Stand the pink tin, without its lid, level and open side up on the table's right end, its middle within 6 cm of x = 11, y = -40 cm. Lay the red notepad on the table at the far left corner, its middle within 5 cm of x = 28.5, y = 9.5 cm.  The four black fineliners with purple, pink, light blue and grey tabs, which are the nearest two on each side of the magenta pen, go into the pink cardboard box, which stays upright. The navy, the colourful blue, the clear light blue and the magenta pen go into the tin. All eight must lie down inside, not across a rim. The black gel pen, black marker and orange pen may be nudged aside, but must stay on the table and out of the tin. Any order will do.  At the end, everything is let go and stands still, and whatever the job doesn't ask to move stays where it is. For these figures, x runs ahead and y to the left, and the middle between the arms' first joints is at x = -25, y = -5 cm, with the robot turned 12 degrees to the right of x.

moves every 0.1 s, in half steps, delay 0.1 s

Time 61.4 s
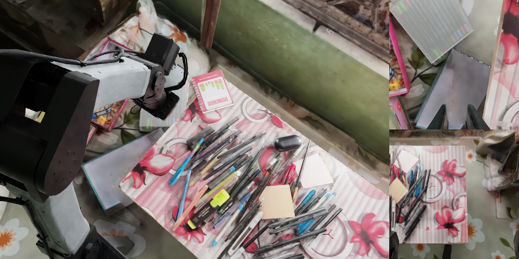C571 R584595219528589536578501437098 L475679329500598521582511444018

L543482407489500490500
L542488410488500491500
L542492410488500491500
L541498411490498492500
L537500413490498492500
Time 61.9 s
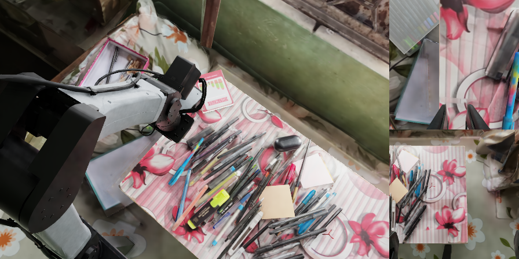C571 R584595219528589536578501437098 L484679314504599515580506440018

L526496438493496492500
L524500454495496491500
L519502461498494492500
L518506459498496492500
L518506459496498493500
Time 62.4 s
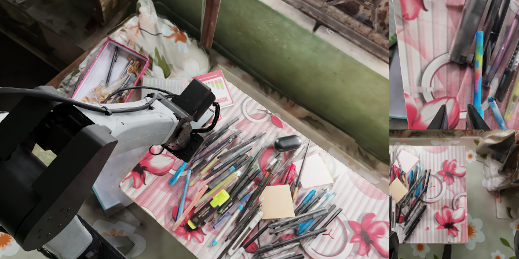C571 R584595219528589536578501437098 L489681304506599512579503439018

L513502471499496494500
L508504479499496494500
L503508477498496497500
L501510478
L502514476
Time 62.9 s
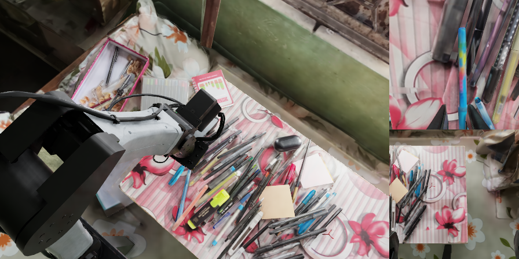C571 R584595219528589536578501437098 L492683301508599512580501440018

L499516475
L496518474
L494512478
L494508482
L493504483
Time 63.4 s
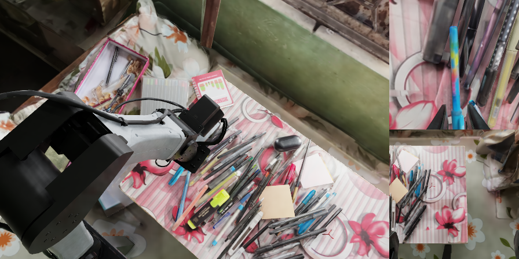C571 R584595219528589536578501437098 L493685299509599512580501440018

L493504483
L492504482
L492504482
L493504483
L496500489
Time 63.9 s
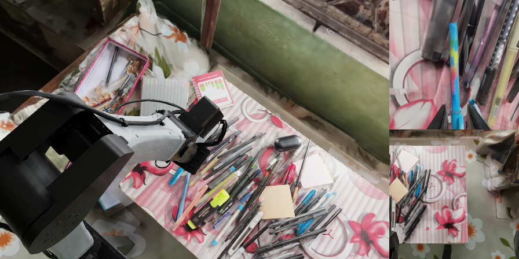C571 R584595219528589536578501437098 L493685298508599512580501440018

L499498494
L501496497
L499496498
hold
hold
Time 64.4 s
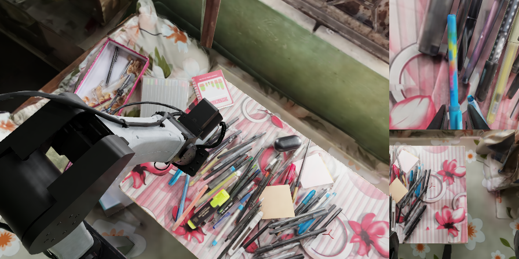C571 R584595219528589536578501437098 L492686297508599510580500441018

L501496502
L501496502
L502496503
hold
hold
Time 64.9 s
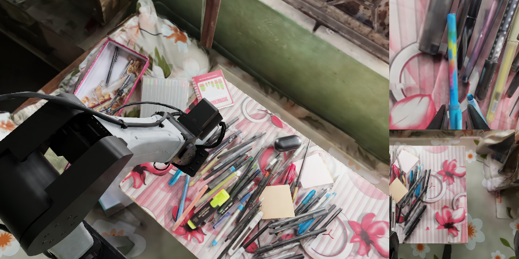C571 R584595219528589536578501437098 L492685297508599511580500441018

hold
L499512503497500502500
L497524506493498504500
L497524506493498504500
L499532505492500507500
L500530507492500507500
L501530509494500506500
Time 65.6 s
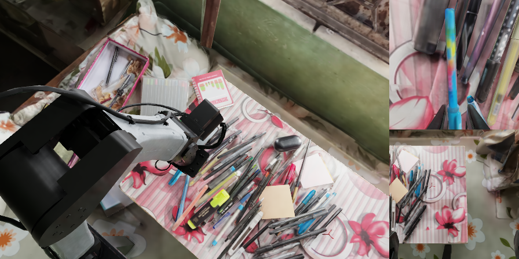C571 R584595219528589536578501437098 L492688297506600508580500441018

L500524507496498505500
L499522505496498505500
L499524505496500505500
L500526507494500506500
L499526505494500506500
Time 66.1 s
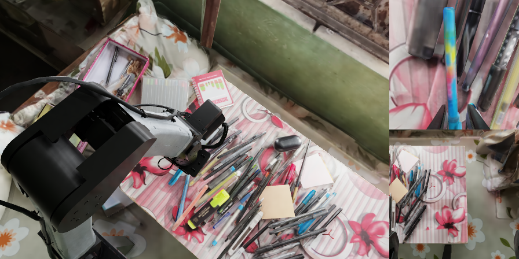C571 R584595219528589536578501437098 L492691297504600505580500441018

L499524505496500505500
L499520505
L499516505
L500514507
L500512507
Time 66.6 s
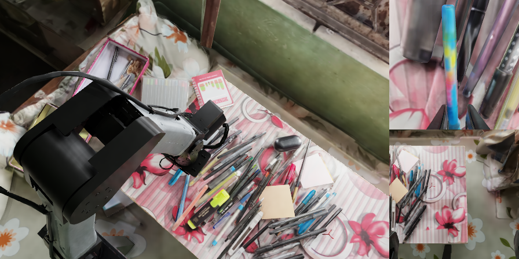C571 R584595219528589536578501437098 L492693297502600504580500441018

L500512507498498501495
L499512505499498503495
L499510505499500503495
L498508504498500501495
L498504504500500500495
L498500504500500500495
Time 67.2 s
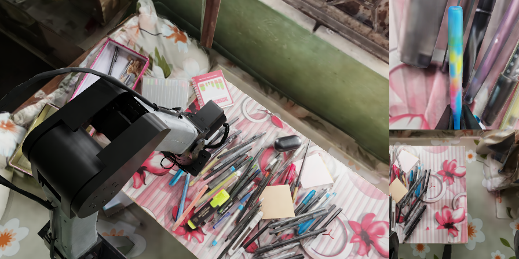C571 R584595219528589536578501437098 L492694297501600503581501441009

L498500501500500500495
L500500500500500500495
L500500500500500500508
hold
hold
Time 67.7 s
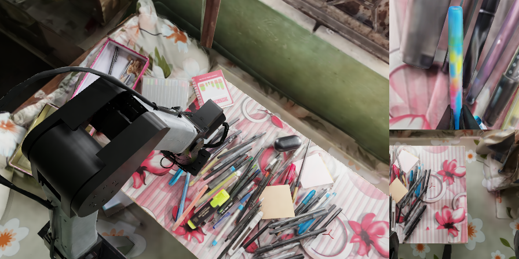C571 R584595219528589536578501437098 L492695297501600503581500441008

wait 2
L500472500506500494500
L501446502514500487500
L497416502521500481500
L494396506526500478500
L471414510521498485500
L445440509511498496500
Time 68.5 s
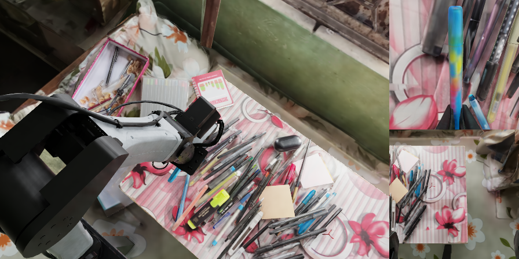C571 R584595219528589536578501437098 L492683298511599513581499441008

L419472504501498506500
L408490498495500512500
L409494495495502515500
L412494496496504514500
L411494499496504514500
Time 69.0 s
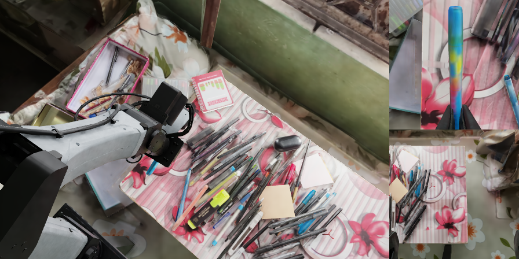C571 R584595219528589536578501437098 L477677302508599515584501445008

L409494500499504514500
L410500501499504514500
L412502500501504513500
L415508501501506513500
L416510503503506512500
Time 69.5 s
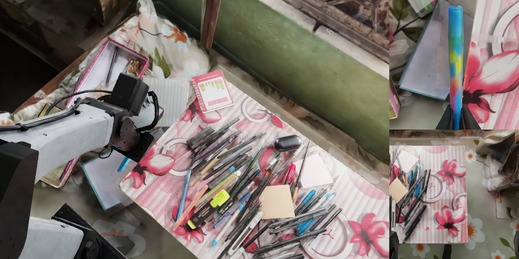C571 R584595219528589536578501437098 L459678304501599513585506448008

L419514508504506511500
L420518510505506509500
L421524512507506508500
L424532510507506508500
L427536510507508508500
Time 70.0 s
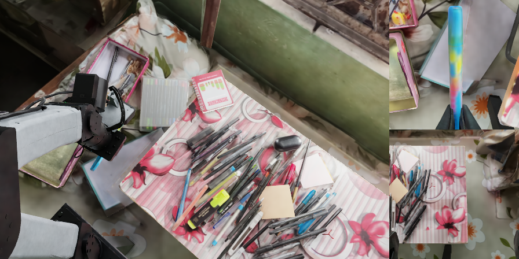C571 R584595219528589536578501437098 L442681305496599514586511450008

L429536514509508507500
L427536517510508506500
L428536519512506505500
L429534521512506505500
L433534521512508505500
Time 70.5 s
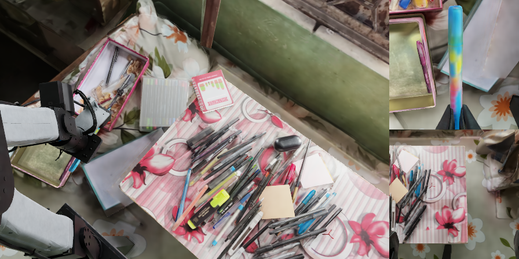C571 R584595219528589536578501437098 L426689307492598515586515452008

L434534522512508505500
L433532528514508504500
L430528534516506504500
L428526540516506504500
L427526538516506504500
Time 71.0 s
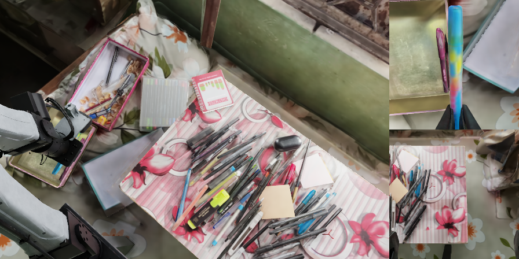C571 R584595219528589536578501437098 L411698307489598517587518453008

L428528535516506504500
L430530532515506503500
L432532531514506504500
L439538534513506502500
L443546533510506501500
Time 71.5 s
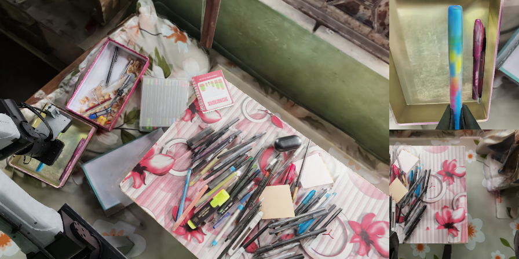C571 R584595219528589536578501437098 L396706311487597522587522456008

L459558533506506499500
L472560531505506497500
L488544523505506497500
L498538520502504496500
L499534519
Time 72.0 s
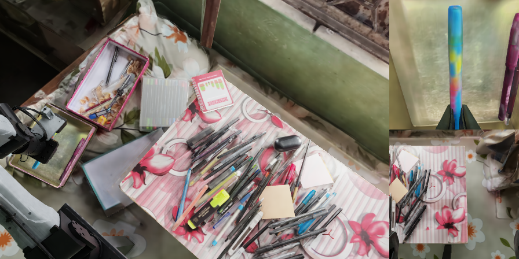C571 R584595219528589536578501437098 L388718315487597523586522454008

L499536519501502495500
L504532514
L509522511
L510518508
L510518508501502495500
